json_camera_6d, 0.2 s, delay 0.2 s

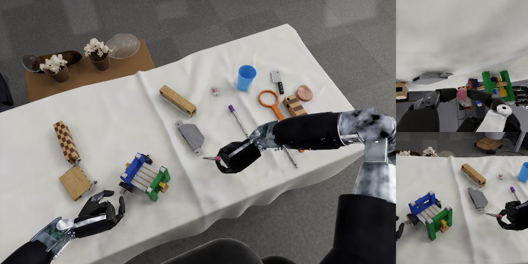R 60 81 757, -81 16 56, -22 81 -55, 13, tips 27 24 142, 16 59 139, 2 26 75, -14 30 76, -32 34 79. L -227 178 708, 42 -59 68, 89 43 -18, 21, tips -15 26 140, -5 71 136, 6 33 70, 22 35 69, 39 39 69. Camera 764, 1 -45 -89
{"right": {"position": [0.060, 0.081, 0.757], "rotation": [0.542, 0.568, 0.620, -0.219, 0.807, -0.548], "gripper": 0.013, "thumb": [0.027, 0.024, 0.142], "index": [0.016, 0.059, 0.139], "middle": [0.002, 0.026, 0.075], "ring": [-0.014, 0.030, 0.076], "little": [-0.032, 0.034, 0.079]}, "left": {"position": [-0.227, 0.178, 0.708], "rotation": [0.187, -0.681, -0.708, 0.887, 0.427, -0.177], "gripper": 0.021, "thumb": [-0.015, 0.026, 0.140], "index": [-0.005, 0.071, 0.136], "middle": [0.006, 0.033, 0.070], "ring": [0.022, 0.035, 0.069], "little": [0.039, 0.039, 0.069]}}

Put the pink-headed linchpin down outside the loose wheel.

{"right": {"position": [0.010, 0.071, 0.744], "rotation": [0.531, 0.809, 0.252, -0.527, 0.548, -0.649], "gripper": 0.000, "thumb": [0.027, 0.024, 0.142], "index": [0.016, 0.059, 0.139], "middle": [0.002, 0.026, 0.075], "ring": [-0.014, 0.030, 0.076], "little": [-0.032, 0.034, 0.079]}, "left": {"position": [-0.227, 0.178, 0.709], "rotation": [0.187, -0.680, -0.709, 0.887, 0.427, -0.176], "gripper": 0.026, "thumb": [-0.015, 0.027, 0.139], "index": [-0.005, 0.070, 0.136], "middle": [0.006, 0.033, 0.070], "ring": [0.022, 0.035, 0.069], "little": [0.039, 0.039, 0.069]}}
